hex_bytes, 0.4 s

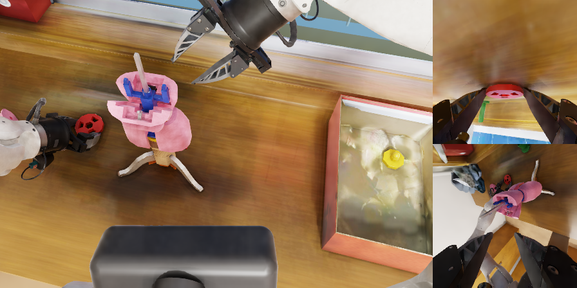R -45 463 389, -76 63 -19, 65 68 -35, 45. L -325 844 520, 38 71 59, -84 1 54, 68. Camera 854, -1 87 49, 100 1 0

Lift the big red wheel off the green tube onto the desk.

8008008008008008007127DF80980A800800800ACF
